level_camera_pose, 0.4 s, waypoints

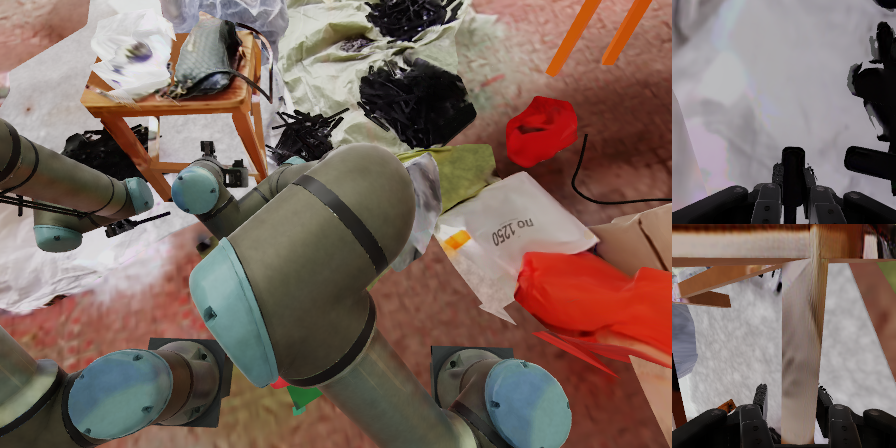R -324 790 432, -24 78 58, -5 58 -81, 41. L -607 943 339, 1 100 0, -33 1 94, 17. Camera 968, -2 94 33, 100 2 0
R419697358476578558495558419041 L348736335501600500467501594017

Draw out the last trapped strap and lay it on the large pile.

R419696359475577558494559419040 L337721330517599499467507594000
